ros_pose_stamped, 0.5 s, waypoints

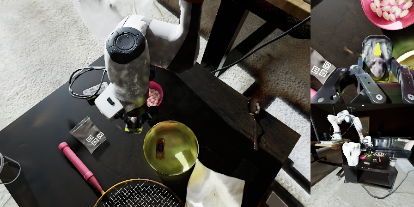R 614 68 72, 3 -4 -100, -70 71 -5, 53. Camera 731 295 682, -30 -33 -89, -74 67 0
pose: {position: {x: 0.6142, y: 0.0685, z: 0.0716}, orientation: {x: -0.381, y: 0.924, z: -0.026, w: 0.006}}
gripper: {position: 0.0533}

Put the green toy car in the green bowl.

pose: {position: {x: 0.5627, y: 0.2100, z: 0.0816}, orientation: {x: -0.390, y: 0.920, z: -0.030, w: 0.011}}
gripper: {position: 0.0128}
